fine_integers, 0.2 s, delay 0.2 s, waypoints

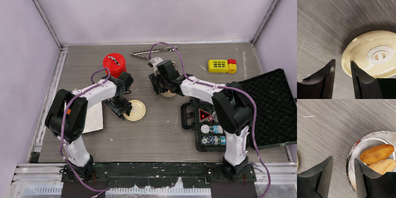R 401 -10 68, 58 41 -70, 57 -82 0, 35. L 264 156 29, 8 10 -99, 72 -70 -1, 24. Camera -178 8 943, 50 3 -86, 0 -100 -3
40113,-975,6822,-25804,-8032,-10768,3479,26403,15590,2942,-28346,-11967,-1788,2420

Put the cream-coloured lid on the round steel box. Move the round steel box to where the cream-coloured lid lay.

39801,-1765,5827,-26070,-8015,-10461,3564,26443,15569,2425,-28377,-11799,-1602,2326
